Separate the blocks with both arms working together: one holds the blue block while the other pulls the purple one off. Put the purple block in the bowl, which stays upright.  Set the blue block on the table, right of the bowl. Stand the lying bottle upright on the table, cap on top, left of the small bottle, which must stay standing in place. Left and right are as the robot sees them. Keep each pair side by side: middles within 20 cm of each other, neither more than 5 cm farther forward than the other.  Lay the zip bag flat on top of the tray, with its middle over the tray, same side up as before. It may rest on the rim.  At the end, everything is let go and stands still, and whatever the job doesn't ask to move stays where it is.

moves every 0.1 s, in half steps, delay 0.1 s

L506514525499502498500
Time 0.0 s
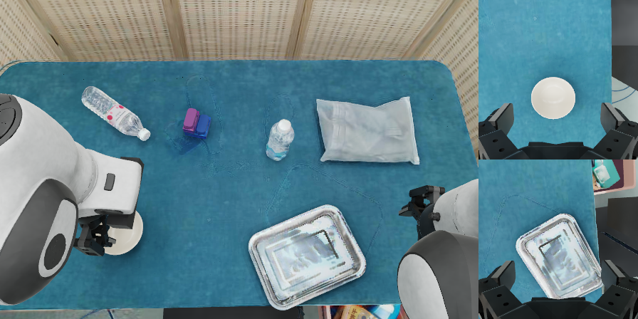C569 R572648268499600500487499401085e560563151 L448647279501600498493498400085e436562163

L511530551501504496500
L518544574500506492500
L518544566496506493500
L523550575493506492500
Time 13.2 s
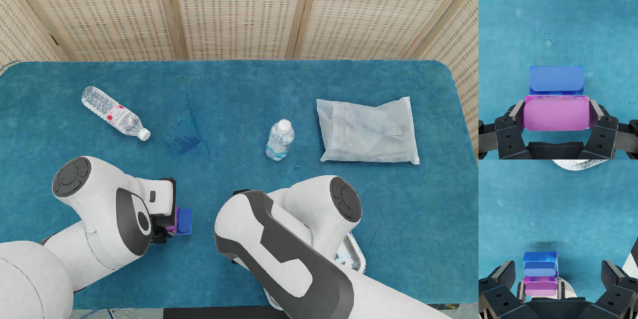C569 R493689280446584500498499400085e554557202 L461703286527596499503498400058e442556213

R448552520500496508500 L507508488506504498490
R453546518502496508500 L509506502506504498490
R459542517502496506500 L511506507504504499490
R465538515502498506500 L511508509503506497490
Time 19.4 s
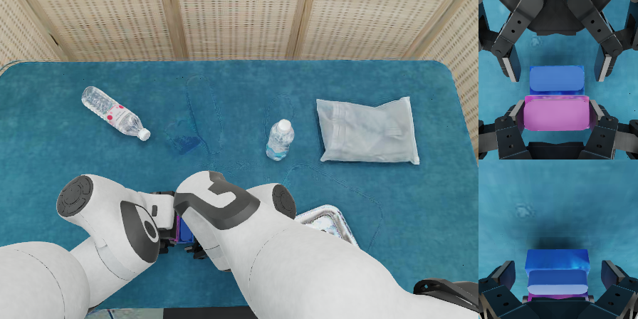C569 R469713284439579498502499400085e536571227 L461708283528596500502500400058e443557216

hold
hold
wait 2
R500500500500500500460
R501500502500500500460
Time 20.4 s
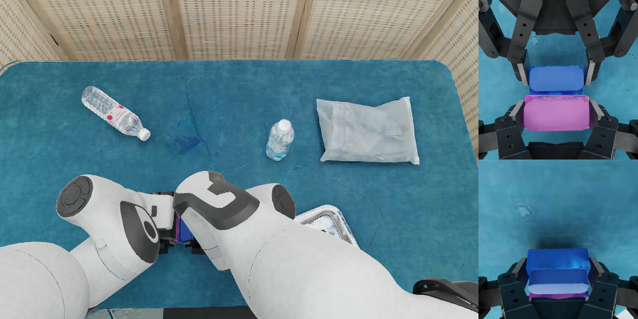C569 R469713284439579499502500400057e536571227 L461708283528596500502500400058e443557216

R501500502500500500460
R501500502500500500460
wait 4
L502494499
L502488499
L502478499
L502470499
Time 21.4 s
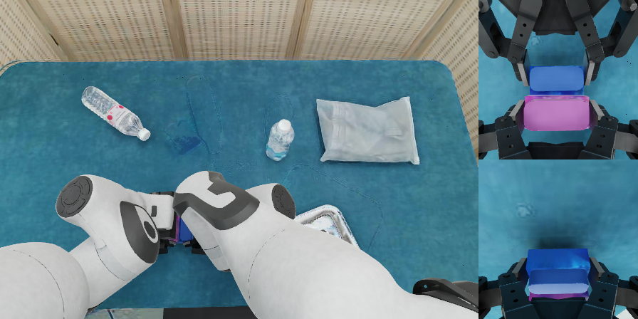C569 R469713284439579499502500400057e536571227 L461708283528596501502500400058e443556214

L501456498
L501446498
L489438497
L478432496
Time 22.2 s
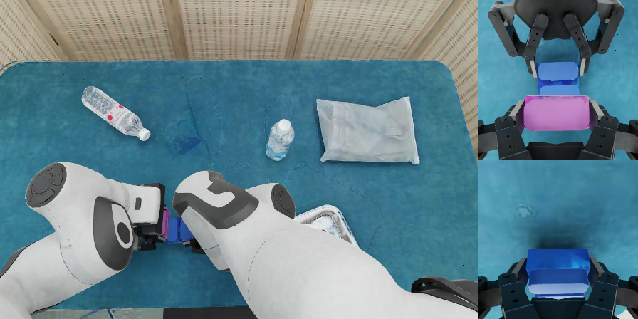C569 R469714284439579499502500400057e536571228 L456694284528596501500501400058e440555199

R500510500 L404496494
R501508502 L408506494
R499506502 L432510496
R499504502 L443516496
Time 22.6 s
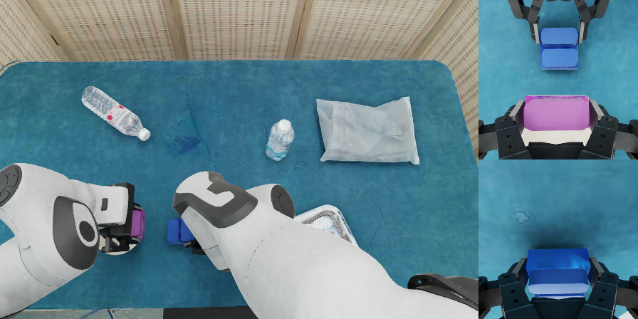C569 R470715284439579498502499400057e536572228 L443692283528596502503501400058e438555196

L451520498
L452524500
L454526501
L457524503
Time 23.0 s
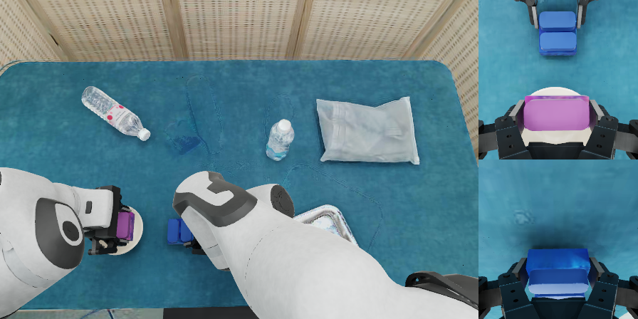C569 R469715284439579498502499400057e536572229 L437693282529596502503501400058e437555196

L460522506
R501502502 L463520509
L464520511
L462520513
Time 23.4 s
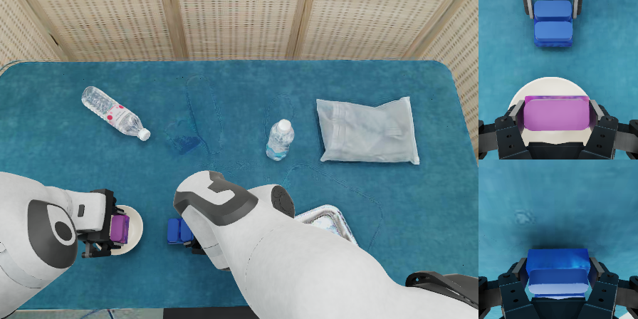C569 R469715284439579499502500400057e536572229 L434695281529596501503501400058e437555198

L463518515
L467516516
L472516517
L476514516
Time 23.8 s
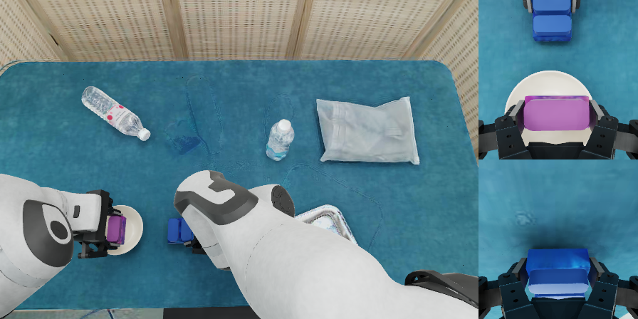C569 R469715284439579499502500400057e535572229 L432696281530596501502500400058e436555199

L477514515
L477512515
L477512515
L477512515
L477512515
L477512515
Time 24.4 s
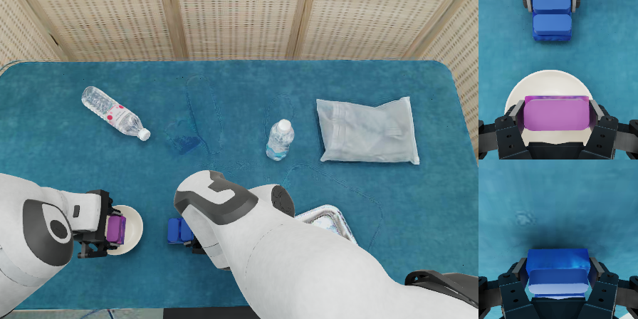C569 R469715284439579499502500400057e535572229 L432696281529596501502500400058e436555200

L479512515
L486510510
L494506506
L497504503
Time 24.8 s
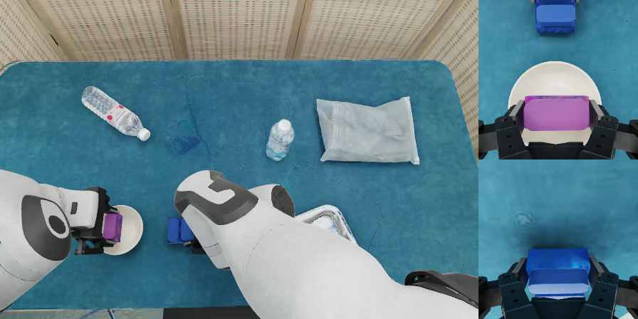C569 R469715284439579499502500400057e535572229 L429697282528596500502500400058e435555203

hold
hold
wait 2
L501518502
L501532502
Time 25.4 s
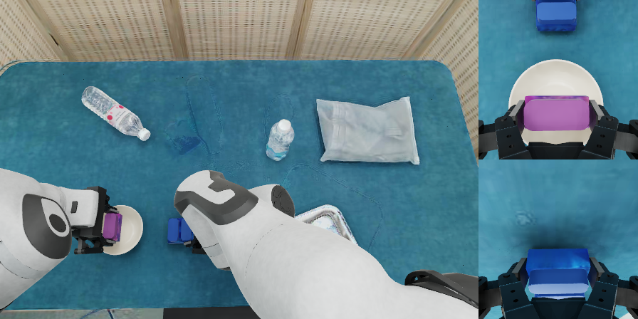C569 R469715284439579499502500400057e535572229 L429698283528596500502500400058e435555204

L502544501
L506546500
L511542503
L512534505
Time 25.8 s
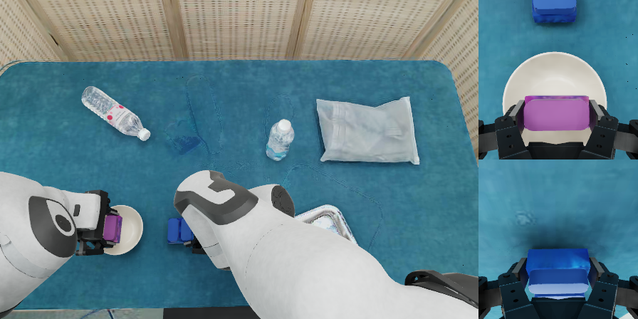C569 R469715284439579499502500400057e535572229 L428704282527596500501500400058e435555210

L511526507
L511522509
L509520510
L511520509
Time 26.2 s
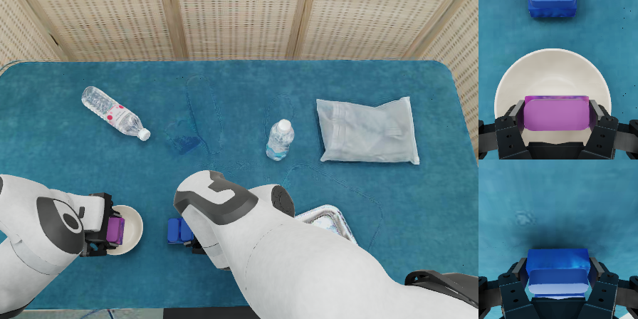C569 R469715284439579499502500400057e535572229 L428707282527596499501499400058e435556214

L511516507
L511510507
L511506507
L511502507
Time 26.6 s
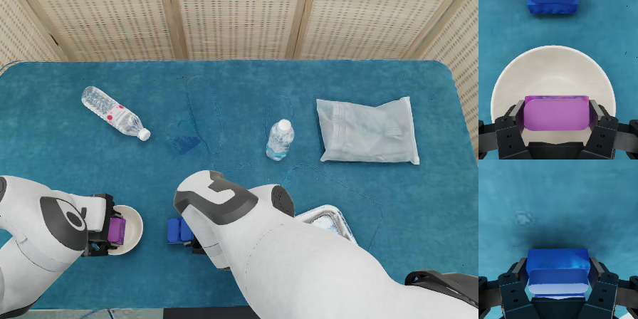C569 R469715284439579499502500400057e535572229 L428709282527596499500499400058e435557217

L512500507
L512500507
L512500505
L512500505
L512500505
L512500505
L512500505
L510500505
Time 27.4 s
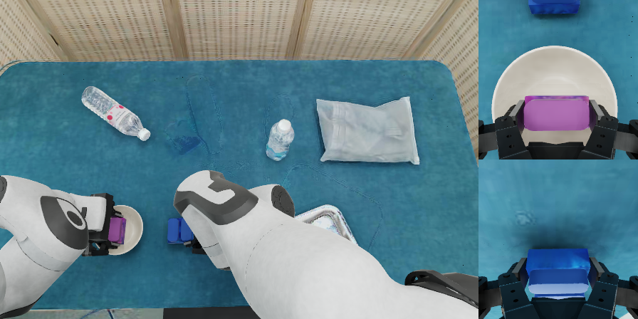C569 R469715284439579499502500400057e535572229 L428709283527596500501499400058e435557218

L507500502
hold
hold
hold
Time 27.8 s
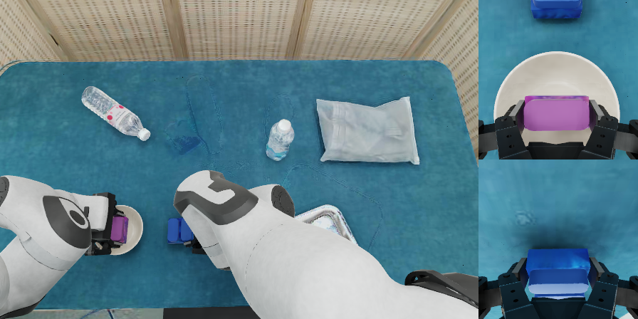C569 R469715284439579499502500400057e535572229 L429709283528596500501500400058e435557218

R499500498500500500528 L500500500500500500514
R499498498500500500528 L500498500500500500512
R502498499500500500528 L500498500500500500512
R502498499500500500521 L500498500500500500506
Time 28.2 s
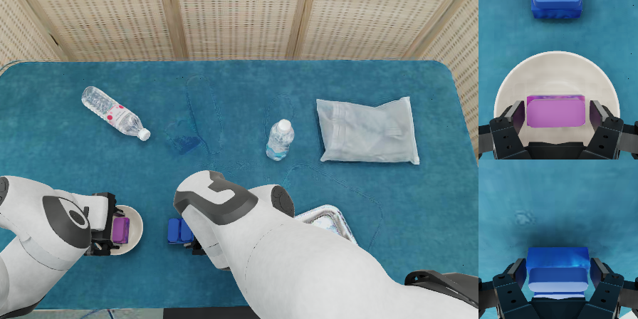C569 R469715284439579499502500400068e535572229 L429709283528596500502500400067e435557218

R502498499500500500513
hold
hold
hold
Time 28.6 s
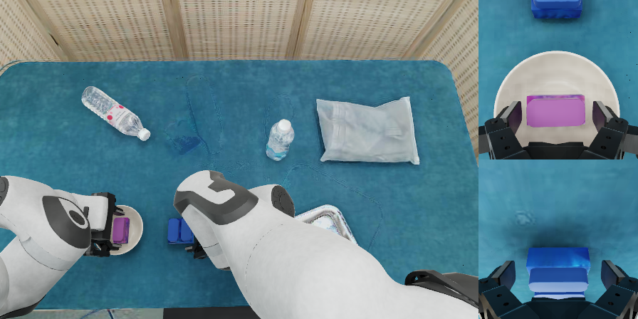C569 R469715284439579499502500400085e536572228 L429709283528596500502500400070e435557216

R521456500 L500452500
R542412500 L500404500
R570406504501488496500 L501394523501506510500
R591414504498476494500 L503396543501512518500
R589436496496472493500 L503422543501512523500
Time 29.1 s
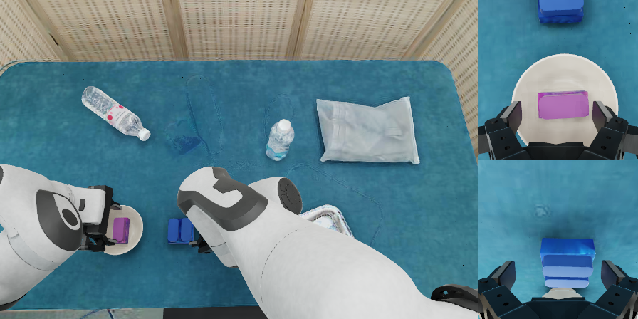C569 R474708287440580499505503400085e539569226 L429701286524597500498501400070e435556211

R594460494493468492500 L504450553498514528500
R596474494492464488500 L501470560497516530500
R586480493492468488500 L498482557497514530500
R587480499494466487500 L493492567497516532500
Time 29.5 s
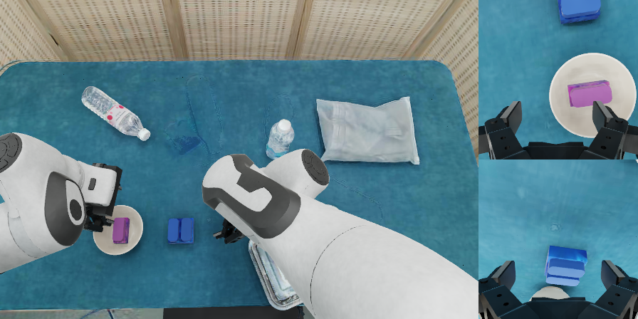C569 R487702290444582491522504402085e546565222 L430692296512599502487503401070e437555206

R589478502496464487500 L489498574498516534500
R581478505497466489500 L489502574499514532500
R585480510497466490500 L489506583501514531500
R589482513499462490500 L489508589504516532500
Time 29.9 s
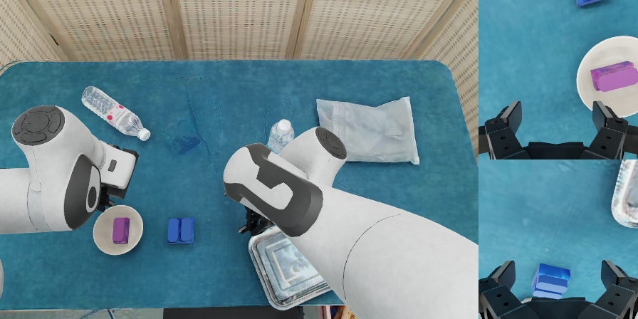C569 R499700292452586483538502407085e550564222 L430690306496600503476502403070e438556212

R585484510499464490500 L488510583505514530500
R589484513499462490500 L491512588507514531500
R594486513499460490500 L492514592510516533500
R588488513499462490500 L495514587511514530500
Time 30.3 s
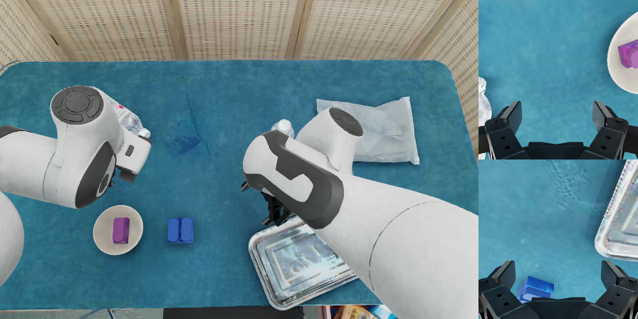C569 R513698296460589477555503417085e553564223 L429691319480598507465500406070e438558222

R593490516500462487500 L499516592513514529500
R595492517500460487500 L500516596515516529500
R588496515500462487500 L498516590514514527500
R593498516501462489500 L495518593516516526500
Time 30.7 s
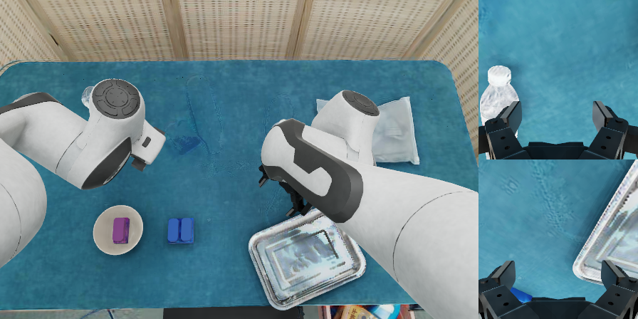C569 R524697299468591474568503426085e555564223 L430692330469594515456499410070e439561230

R598500519501460489500 L492520597517516528500
R593500516499462490500 L490520591516514526500
R598498519501462489500 L493518580517512522500
R600498520501460489500 L493516567516508518500
